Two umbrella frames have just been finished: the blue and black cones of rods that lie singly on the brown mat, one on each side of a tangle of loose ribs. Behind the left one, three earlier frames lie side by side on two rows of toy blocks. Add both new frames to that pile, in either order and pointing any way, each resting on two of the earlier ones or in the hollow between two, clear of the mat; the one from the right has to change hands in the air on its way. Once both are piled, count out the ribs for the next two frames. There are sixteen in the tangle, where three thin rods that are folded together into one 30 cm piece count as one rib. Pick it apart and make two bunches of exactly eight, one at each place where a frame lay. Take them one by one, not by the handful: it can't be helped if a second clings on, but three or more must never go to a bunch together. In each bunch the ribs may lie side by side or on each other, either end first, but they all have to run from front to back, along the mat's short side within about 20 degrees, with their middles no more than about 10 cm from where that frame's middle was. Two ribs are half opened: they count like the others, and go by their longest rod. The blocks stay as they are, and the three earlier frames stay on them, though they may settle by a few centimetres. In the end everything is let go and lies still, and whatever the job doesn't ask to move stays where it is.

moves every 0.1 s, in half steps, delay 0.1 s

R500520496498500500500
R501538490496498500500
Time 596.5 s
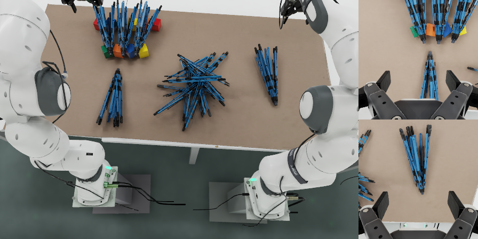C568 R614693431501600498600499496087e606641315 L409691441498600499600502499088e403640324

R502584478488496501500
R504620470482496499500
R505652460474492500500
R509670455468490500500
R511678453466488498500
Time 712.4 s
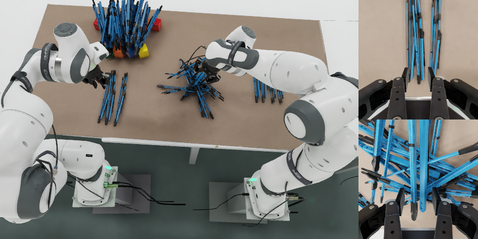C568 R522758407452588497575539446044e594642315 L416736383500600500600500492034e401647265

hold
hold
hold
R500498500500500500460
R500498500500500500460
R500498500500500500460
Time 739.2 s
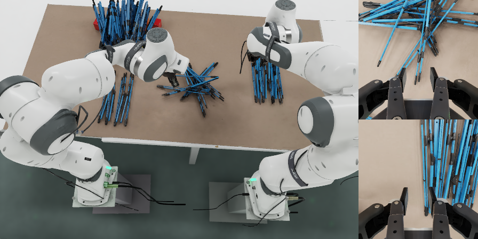C568 R592748420500600501600500493034e602639309 L497750396513599506536501407042e414639310

L566552521498520498500
L542554521498512498500
L529550520500506498500
L523544518
L521538517
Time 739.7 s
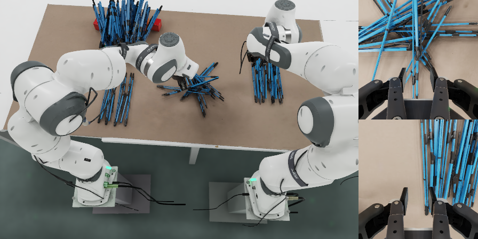C568 R592748420500600500600500492034e602639309 L506759396514599504526500404042e418641322

L519538515
L519538513
L517540513
L515540513
L513530513
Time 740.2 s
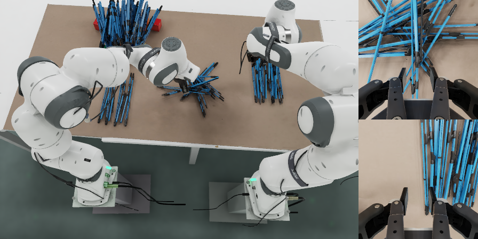C568 R592748420500600500600500492034e602639309 L507765397515599504526500403042e419643327

L509520513
L509512513
L507506514
L507504514
L507504514
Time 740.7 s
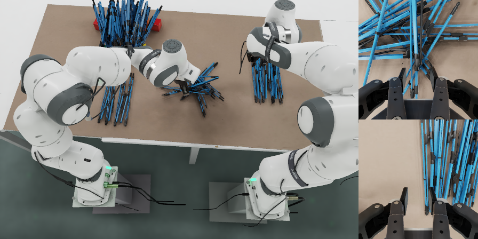C568 R592748420500600500600500492034e602639309 L508767397515599504526500403042e420644329

L507504514
L509504509
L509502507
L506502504
hold
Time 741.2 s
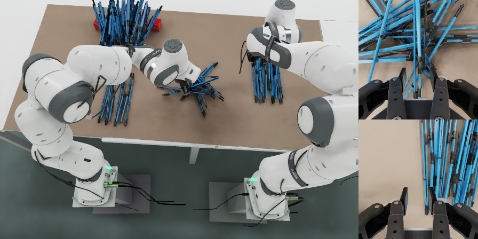C568 R592747420500600500600500492034e602639309 L509768398515599504526500403042e420645331

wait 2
L498496498
L498498498
L498498498
L496498498
L496498498
L496498498
L496498498
L496498498500500500460
L496496498500500500460
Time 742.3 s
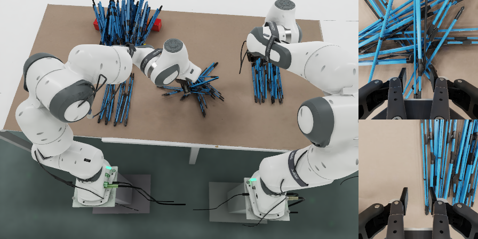C568 R592747420500600500600500492034e602639309 L509768398515599504526500403041e420645331

L496496498500500500461
L496496498500500500476
L496480498500500500488
L496462498500500500488
L492438499500500500488
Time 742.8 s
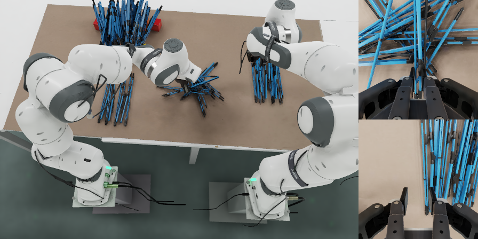C568 R592748420500600500600500492034e602639309 L509768399515599504526500403013e420645330

L488420495
L461432491496494500490
L435450487494486500490
L386476480492468501490
L346494475490452503490
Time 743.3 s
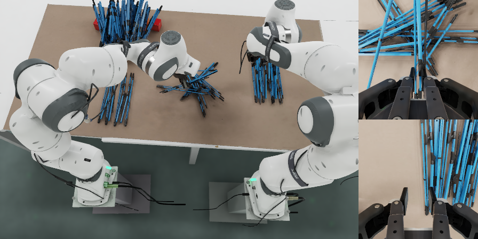C568 R592748420500600500600500492034e602639309 L506757399515599504532499405013e417642322

L313502469490434503490
L299502464490422505490
L297498458488410505490
L298496456488404505490
L302496456488402503490
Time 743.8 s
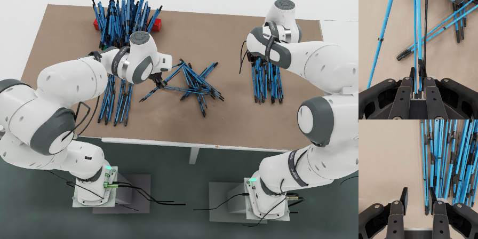C568 R592748420500600500600500492034e602639309 L474758396511599502570493429013e412639305

L306496458488402503490
L310498457490408501490
L315500459490414501490
L337500462492426501490
L361500464492436501490
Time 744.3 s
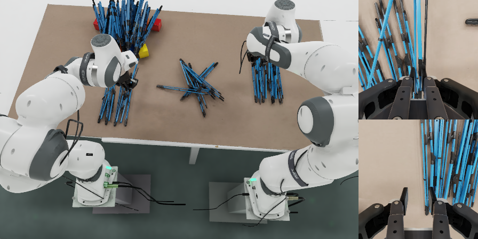C568 R592748420500600500600500492034e602639309 L438759392508600500598492481013e409639288

L400516469496460500490
L426532475498478500490
L456550479498490500490
L477562488
L488562495
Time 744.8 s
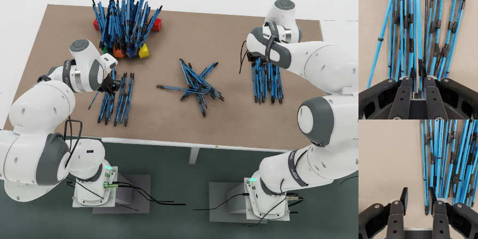C568 R592748420500600500600500492034e602639309 L421762388508600499600492504013e409641284

L496560498
L502546502
L506532504
L506520504
L506514504
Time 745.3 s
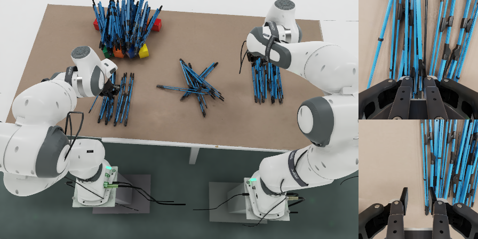C568 R592748420500600500600500492034e602639309 L420769387507600499600493505013e409640288

L506510504
L504510504
L502508502
L498506502
L496504502
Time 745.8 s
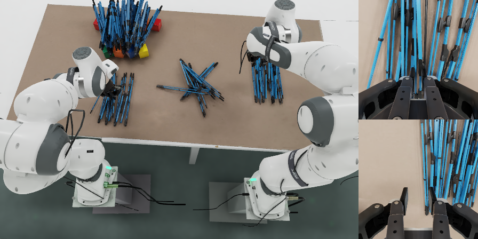C568 R592748420500600500600500492034e602639309 L421771387508600499600492504013e409639289

hold
hold
hold
hold
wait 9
R482502495500494500504 L500498498500500500514
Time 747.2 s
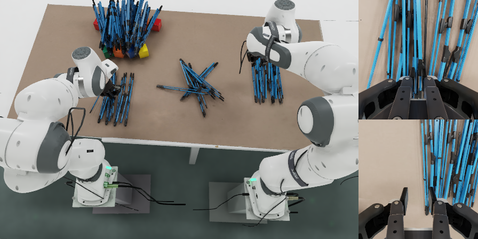C568 R592748420500600500600500492034e602639309 L420771387508600499600492504013e410639290

R461504493500490500500 L500498498500500500511
R416508482498474498500 L500480498500500500511
R382512474496462498500 L500462498
R349514465496442496500 L498428496
R335516462494430494500 L494396494
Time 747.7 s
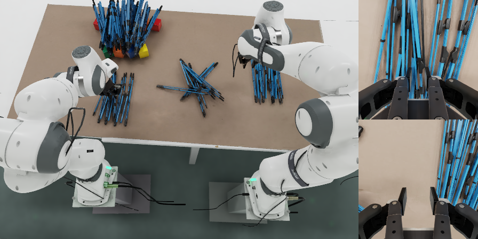C568 R579749418501600499600499506038e600640310 L421769388509600499600491503024e410640289

R331516462494418494500 L481366491502504506500
R329516464491410493500 L469350488505512512500
R331518468489406493500 L459356485505516518500
R330518472489404493500 L457368485505518520500
R328520474489406493500 L459400485503514516500
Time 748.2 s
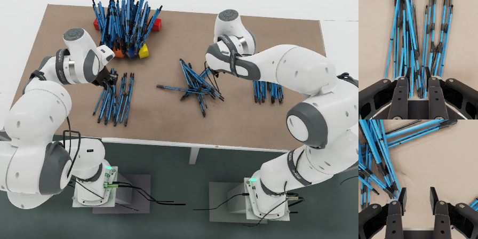C568 R545751409506600497581497559038e594641314 L421747389507600499600493498024e411643277

R328520474489408493500 L463426487503510514500
R332520476490418495500 L467458486501506510500
R336520478492428495500 L471478486501502508500
R360516484492444497500 L473488486499502508500
R385514488494456496500 L475492486499500508500
